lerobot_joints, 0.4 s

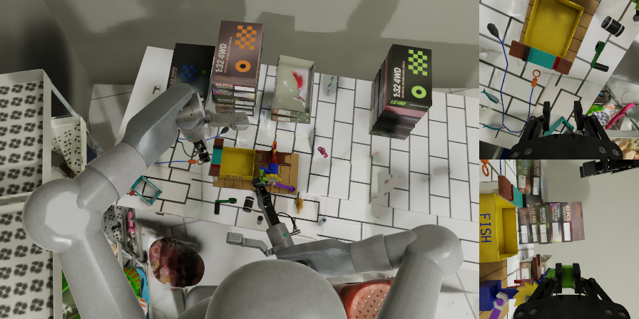R joints 65 32 -121 -113 22 57 -67, 434 -6 163, 93 38 0, 2 -5 100, 13. L joints -116 22 128 -71 -60 45 -61, 508 143 210, 3 -12 -99, -96 -27 1, 30. Camera 68 54 1236, 38 -1 -93, 2 -100 2
{"right_j1.pos": 64.8, "right_j2.pos": 31.9, "right_j3.pos": -120.9, "right_j4.pos": -113.1, "right_j5.pos": 22.4, "right_j6.pos": 57.3, "right_j7.pos": -66.8, "right_grip.pos": 19, "left_j1.pos": -115.9, "left_j2.pos": 21.8, "left_j3.pos": 128.0, "left_j4.pos": -71.3, "left_j5.pos": -60.0, "left_j6.pos": 45.1, "left_j7.pos": -60.9, "left_grip.pos": 44}

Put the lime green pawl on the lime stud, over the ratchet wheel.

{"right_j1.pos": 64.4, "right_j2.pos": 32.1, "right_j3.pos": -119.6, "right_j4.pos": -110.9, "right_j5.pos": 17.5, "right_j6.pos": 56.1, "right_j7.pos": -62.4, "right_grip.pos": 0, "left_j1.pos": -115.9, "left_j2.pos": 21.8, "left_j3.pos": 128.0, "left_j4.pos": -71.3, "left_j5.pos": -60.0, "left_j6.pos": 45.1, "left_j7.pos": -60.9, "left_grip.pos": 44}
